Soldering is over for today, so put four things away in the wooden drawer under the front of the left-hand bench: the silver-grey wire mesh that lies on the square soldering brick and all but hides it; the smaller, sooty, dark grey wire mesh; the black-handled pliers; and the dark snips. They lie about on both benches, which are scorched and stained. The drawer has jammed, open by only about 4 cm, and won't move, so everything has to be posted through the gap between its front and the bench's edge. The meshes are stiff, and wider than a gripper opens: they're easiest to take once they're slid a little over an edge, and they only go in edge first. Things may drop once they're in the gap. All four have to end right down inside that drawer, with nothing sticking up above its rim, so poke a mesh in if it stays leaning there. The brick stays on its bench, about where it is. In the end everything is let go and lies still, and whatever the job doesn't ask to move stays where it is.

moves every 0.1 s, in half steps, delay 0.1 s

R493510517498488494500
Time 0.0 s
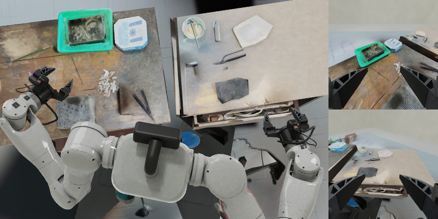C581 R602876307485556582598498519089e579811191 L400881344544559568585498447090e416861237

R489518533493476489500
R477534564486454479491
R469548585482438471491
R464550599481430467489
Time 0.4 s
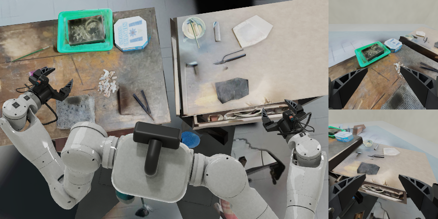C581 R599882316474564572590490542083e590810202 L400881344544559568585498447090e416861237

R466552599481430467493
R466554599481430467490
R465554597481430465493
R465554597479430466491
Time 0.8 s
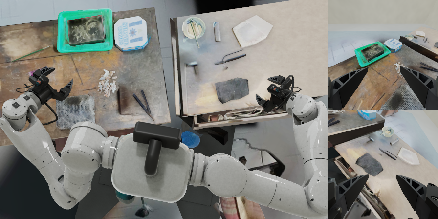C581 R592892336461580545554480582070e608806236 L400881344544559568585498447090e416861237

R465556597479430466493
R468558599479430466490
R467558597479432468493
R471556589484444473494
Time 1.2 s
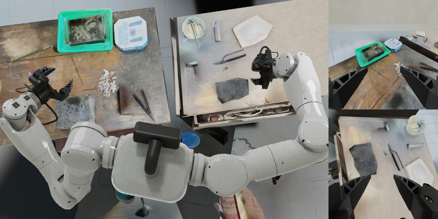C581 R586904355467594513502487599058e605804277 L400881344544559568585498447090e416861237

R472556582488456477500
R476556572491470483500
R473554568493478487500
R482540552495486490500
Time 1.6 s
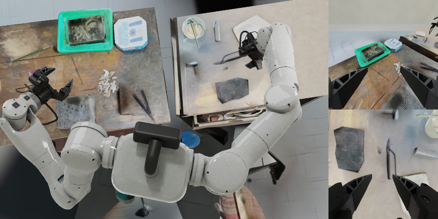C581 R581915371480598496471497596054e585812304 L400881344544559568585498447090e416861237

R485528537498490494500
R495514518
R494506506
hold
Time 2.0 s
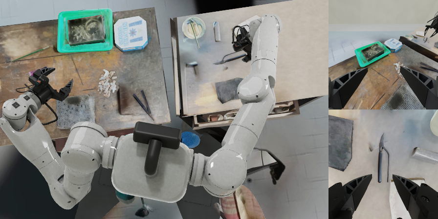C581 R578919377484598493465500594054e570822312 L400881344544559568585498447090e416861237

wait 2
R498506500502500496500
R498514500504500494500
R496522498503498492500
R498528500503500492500
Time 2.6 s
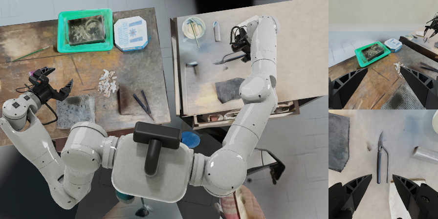C581 R578922378487599496465500594054e571822311 L400881344544559568585498447090e416861237

R496524500
R498520496
R500510498500500498460
R500504500500500498460
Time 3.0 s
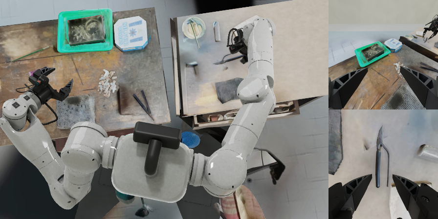C581 R578926378490599497466500594046e570823311 L400881344544559568585498447090e416861237

R498502500500498500461
R500500500500498500469
R502502500500500500469
R500502500500500500469
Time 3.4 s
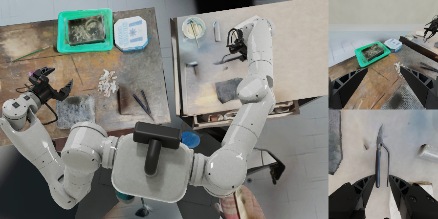C581 R578926378490599497465500594032e570824311 L400881344544559568585498447090e416861237

hold
hold
hold
R496484496
R493466492
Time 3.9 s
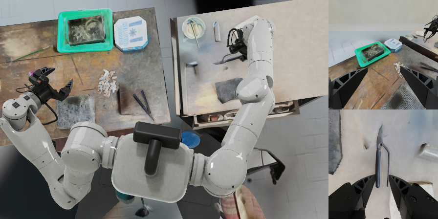C581 R577926378490599497465500594032e571822311 L400881344544559568585498447090e416861237

R491432489
R487412485
R465418469498508498490
R448434454498516496490
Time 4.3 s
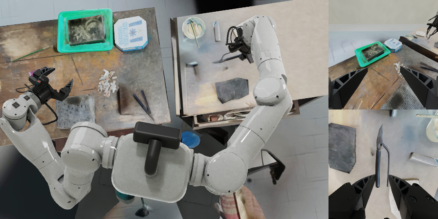C581 R574912375491600497468500595032e581810308 L400881344544559568585498447090e416861237

R416460430496524494490
R401478415495534490490
R386486407493536491490
R387484411493538491490
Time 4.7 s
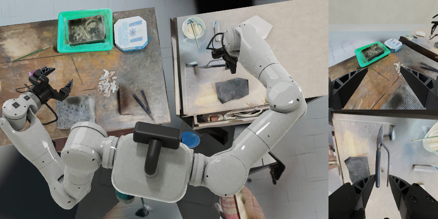C581 R558905360497600495491505599032e587800303 L400881344544559568585498447090e416861237

R387484413495536490490
R387486413495536490490
R385488409493536491490
R385488411493536491490
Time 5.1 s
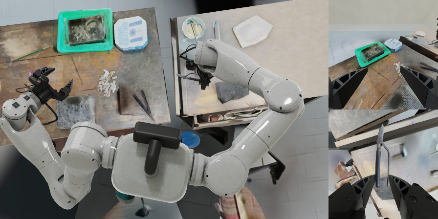C581 R535902343502600491522508597032e585800305 L400881344544559568585498447090e416861237

R392484406495540482490e386410561
R385484387492550477490e364414559
R373482370490558473490e330408555
R364482354490564469490e299404548
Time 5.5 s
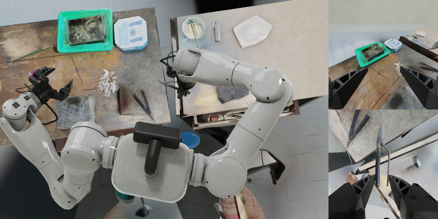C581 R516900332500599488539511591032e572791312 L400881344544559568585498447090e416861237

R363482340487570463490e278408533
R364484328487576459490e269422520
R377492313489574457490e284450509
R386500302488570455490e432670533
